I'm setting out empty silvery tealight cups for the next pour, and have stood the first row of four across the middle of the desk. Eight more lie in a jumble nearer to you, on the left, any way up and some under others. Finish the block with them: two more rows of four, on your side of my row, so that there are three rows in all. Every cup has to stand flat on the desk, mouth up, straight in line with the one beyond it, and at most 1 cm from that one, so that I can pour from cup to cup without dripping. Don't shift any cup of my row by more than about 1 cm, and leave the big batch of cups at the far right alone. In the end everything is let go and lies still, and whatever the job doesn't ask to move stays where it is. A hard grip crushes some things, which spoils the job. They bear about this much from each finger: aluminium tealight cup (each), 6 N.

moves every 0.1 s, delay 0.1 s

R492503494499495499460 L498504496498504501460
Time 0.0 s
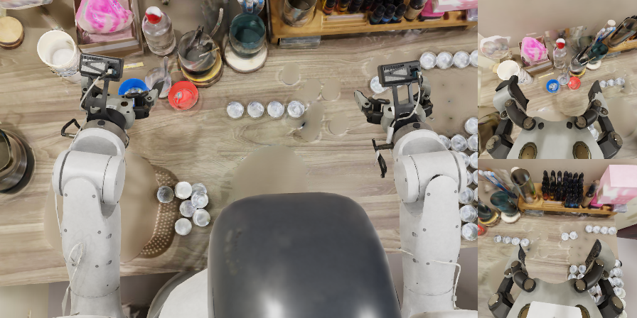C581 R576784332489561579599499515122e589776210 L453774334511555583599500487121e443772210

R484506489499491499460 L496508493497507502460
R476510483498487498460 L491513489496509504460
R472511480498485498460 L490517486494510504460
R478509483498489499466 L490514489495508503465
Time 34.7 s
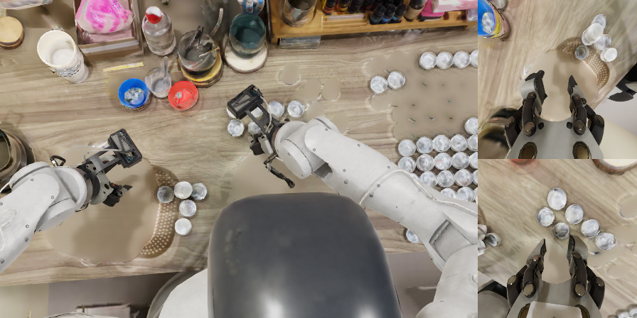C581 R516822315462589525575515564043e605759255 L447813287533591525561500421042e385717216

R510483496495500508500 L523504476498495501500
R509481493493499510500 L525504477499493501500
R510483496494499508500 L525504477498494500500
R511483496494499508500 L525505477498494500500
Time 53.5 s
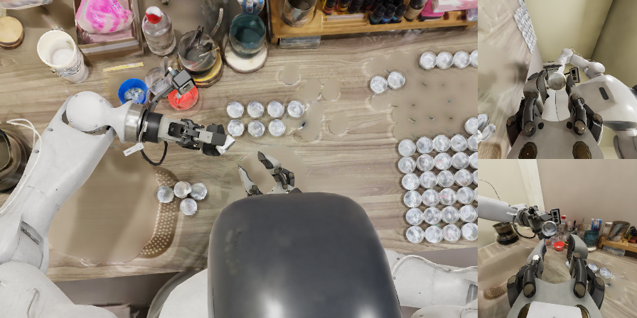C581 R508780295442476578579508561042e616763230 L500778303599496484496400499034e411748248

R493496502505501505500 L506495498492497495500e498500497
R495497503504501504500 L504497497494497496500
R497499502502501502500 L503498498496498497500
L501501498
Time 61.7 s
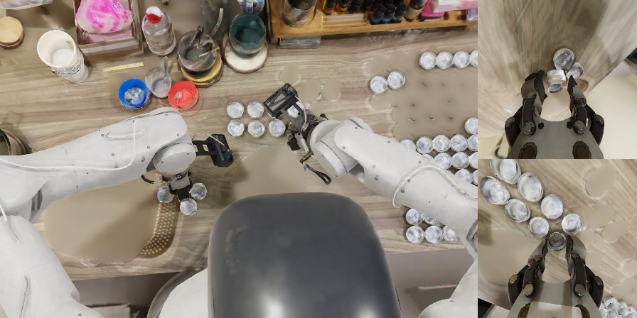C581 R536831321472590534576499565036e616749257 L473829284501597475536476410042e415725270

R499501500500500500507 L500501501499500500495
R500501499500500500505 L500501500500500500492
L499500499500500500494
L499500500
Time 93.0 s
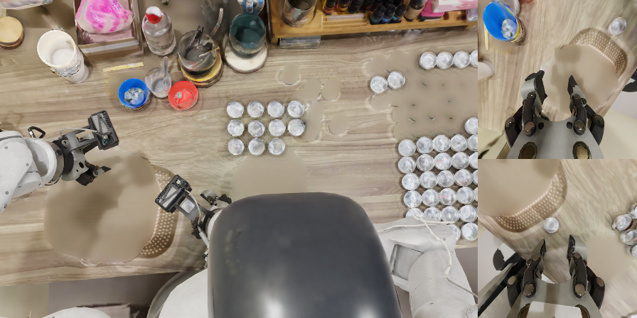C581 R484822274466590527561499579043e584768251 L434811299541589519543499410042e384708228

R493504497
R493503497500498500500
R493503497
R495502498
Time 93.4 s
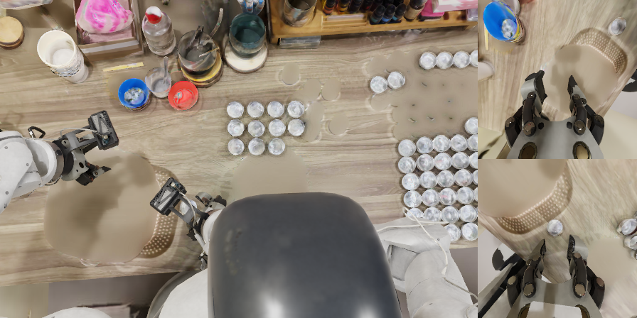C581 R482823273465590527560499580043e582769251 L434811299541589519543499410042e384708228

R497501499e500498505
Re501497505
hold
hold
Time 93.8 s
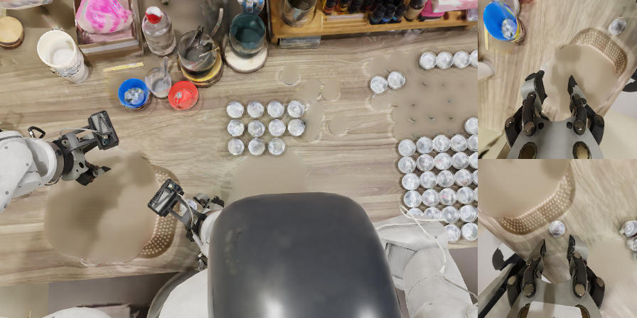C581 R481824273465590526560500580043e581768252 L434811299541589519543499410042e384708228

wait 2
R497507502
R495514504
R495517504
R494515503
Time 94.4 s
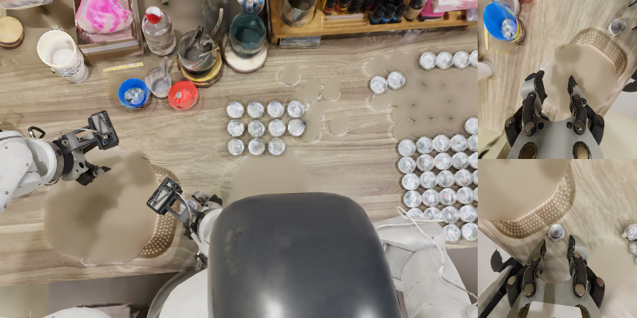C581 R480827274465590527560499580043e580769251 L434811299541589519543499410042e384708228

R495511503
R496509502
R497506501
R499503500
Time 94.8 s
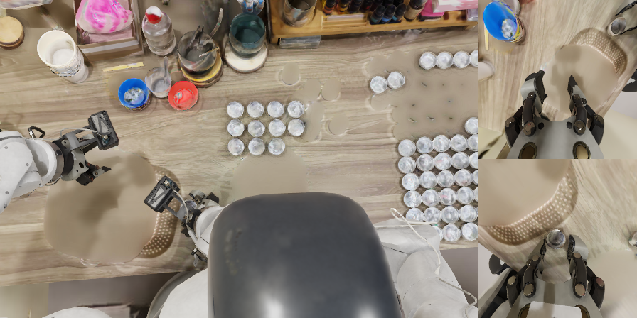C581 R478832276465590527560499580043e578769250 L434811299541589519543499410042e384708228

R499501500499499501495
R499500500500499501495
R501501501500500500494
hold
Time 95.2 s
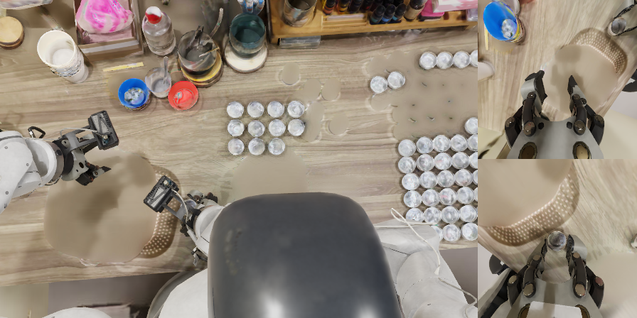C581 R478832276464590526559500581038e578769250 L434811299541589519543499410042e384708228

hold
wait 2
R502492500
R504483501
R513478508501502500500
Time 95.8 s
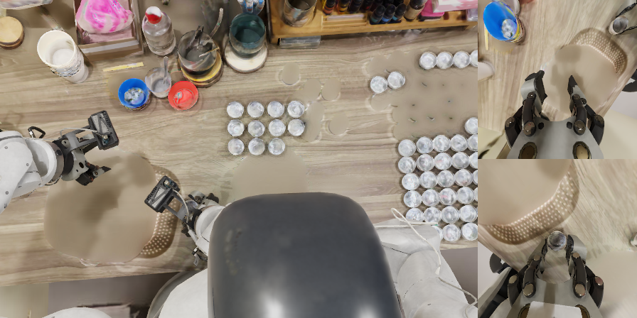C581 R479830275465590525559500581038e580769251 L434811299541589519543499410042e384708228

R523478514501503501500
R519486511
R522491512501502500500
R528492513500503500500
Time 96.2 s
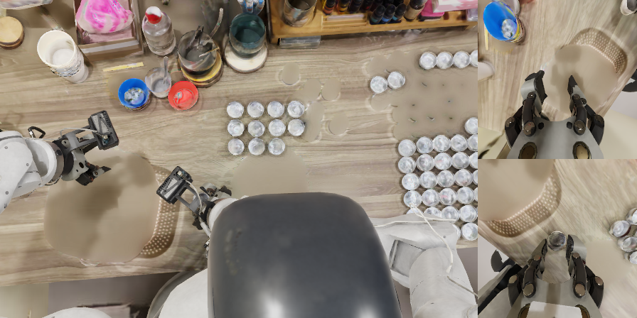C581 R487824279465590527562500579038e587767252 L434811299541589519543499410042e384708228

R534492517500504500500
R534494517501504500500
R534496517501504500500
R534496517500504500500
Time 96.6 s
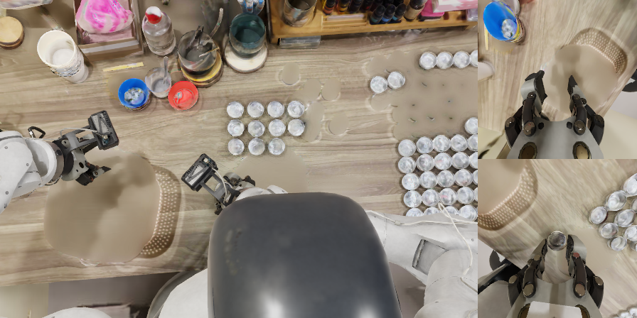C581 R500822286467590529566500575038e598764251 L434811299541589519543499410042e384708228

R534497517500504500500
R534498517501504500500
R534498516501504500500
R534499516500504500500
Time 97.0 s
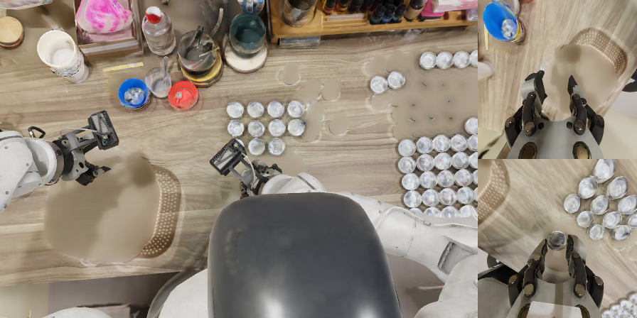C581 R514821292469590531570500571038e608761249 L434811299541589519543499410042e384708228

R534500517500504500500
R534500517501504500500
R532501517501503500500
R528502515501503500500
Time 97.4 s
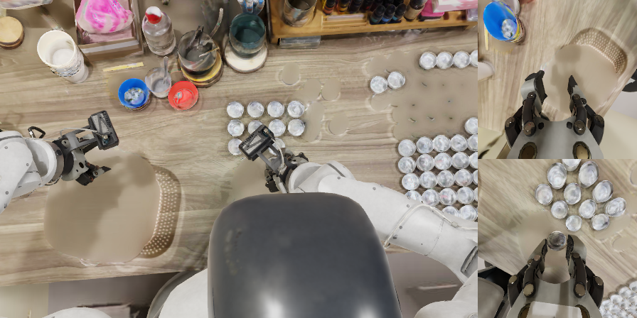C581 R527822299470590532573501568038e616757246 L434811299541589519543499410042e384708228

R524502513501503499500
R519502509
R514501508500502500500
R511502507e502501494
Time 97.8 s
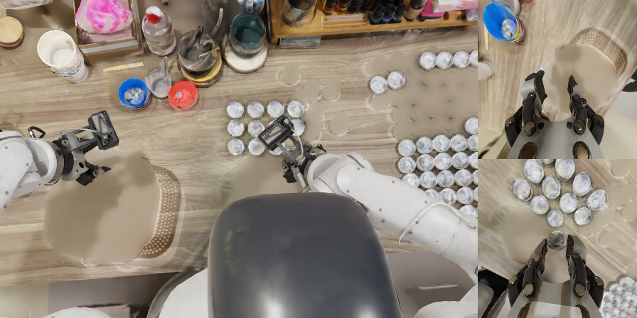C581 R534822303471590533575500566038e620755244 L434811299541589519543499410042e384708228

R507503506
R506504505500502500500
R504504505
R504503505
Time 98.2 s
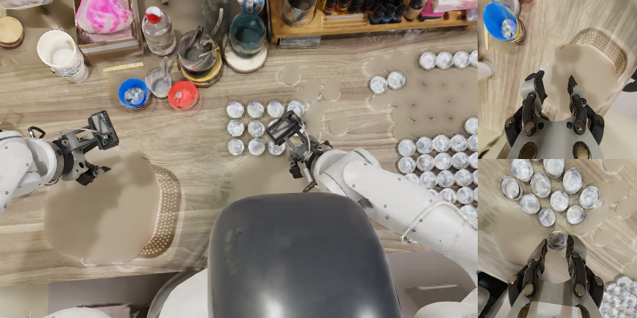C581 R537824305472590534577500564038e621755243 L434811299541589519543499410042e384708228

R504503504
R504503504500501500500
R503502503
hold
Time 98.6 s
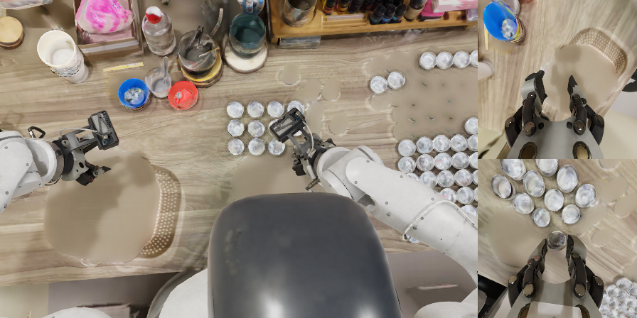C581 R539825307473590534578500563038e621755243 L434811299541589519543499410042e384708228

R499499501
R499498500
R499498500
R499499500
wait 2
R497505502
R496511505
R496514505
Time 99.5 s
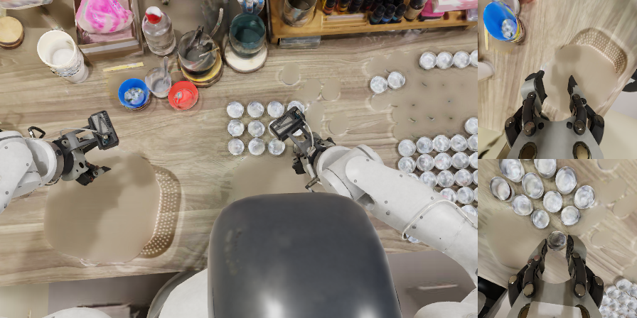C581 R538827308472590534578500563038e620756243 L434811299541589519543499410042e384708228

R496514504
R496511503
R497509502
R498505501
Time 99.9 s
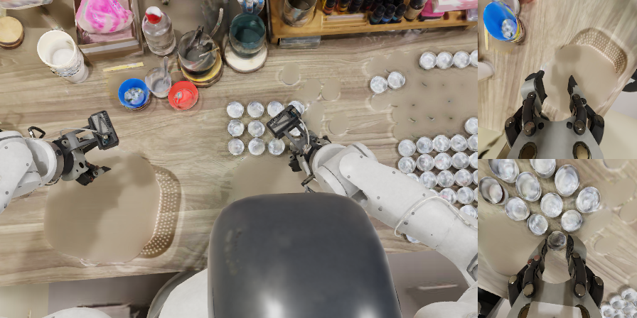C581 R537831309472590534578500563038e618757244 L434811299541589519543499410042e384708228

R499503500
R499502500500500500506
R500502500500500500506
hold
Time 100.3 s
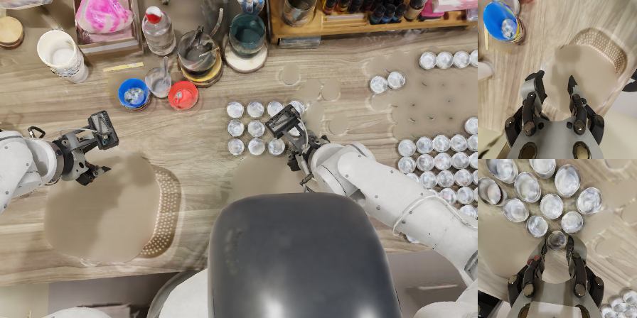C581 R537832310472590534578500563042e617758244 L434811299541589519543499410042e384708228

hold
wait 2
R502494497
R504487495
R509478491501500500500
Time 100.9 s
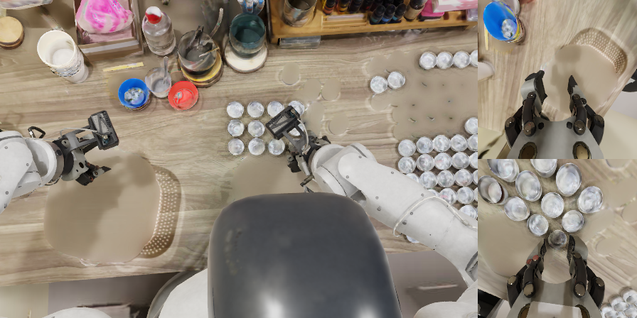C581 R537831309472590534578500563043e618757243 L434811299541589519543499410042e384708228

R513473489502500501500
R518469485502499502500
R523467483
R527467482502499501500
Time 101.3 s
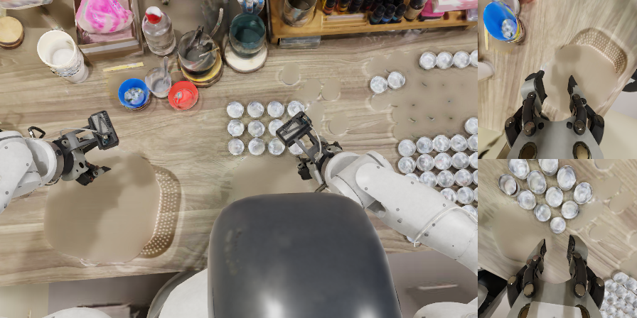C581 R543818303470588535577501564043e628749238 L434811299541589519543499410042e384708228

R528467482503499501500
R524474485503499501500
R519480488e518477482
R512490493e509488489
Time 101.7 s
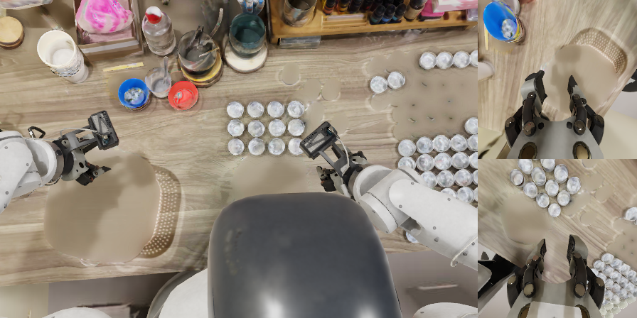C581 R551808297467587538576500565043e637740232 L434811299541589519543499410042e384708228

R505497497
hold
hold
hold
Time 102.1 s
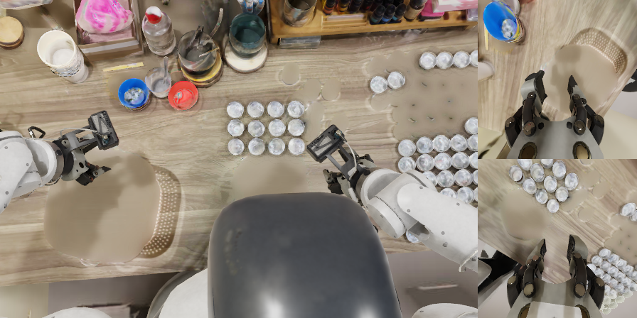C581 R553807296468587538576500565043e639738230 L434811299541589519543499410042e384708228

hold
hold
hold
hold
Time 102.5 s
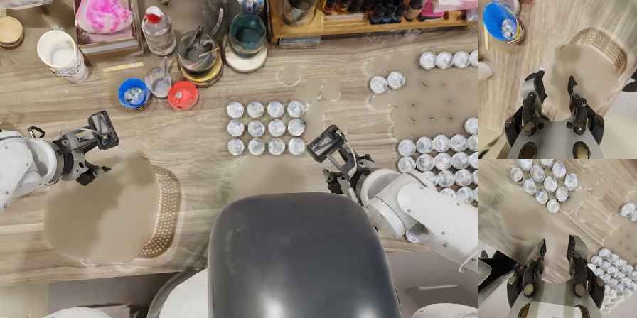C581 R553807296468587538576500565043e639738230 L434811299541589519543499410042e384708228

hold
hold
hold
hold
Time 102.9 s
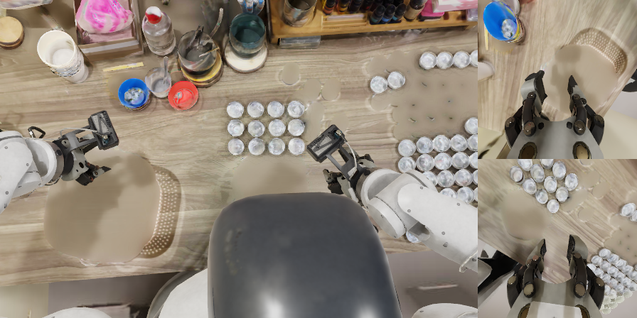C581 R553807296468587538576500565043e639738230 L434811299541589519543499410042e384708228

hold
hold
hold
hold
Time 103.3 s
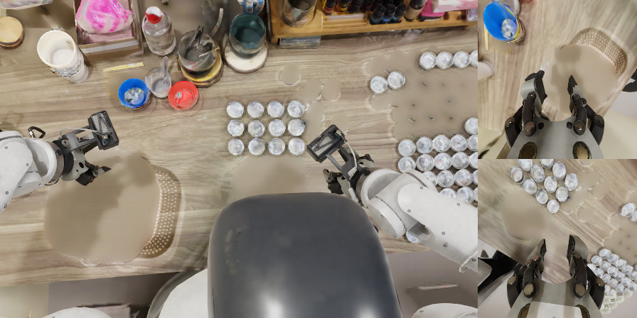C581 R553807296468587538576500565043e639738230 L434811299541589519543499410042e384708228

done
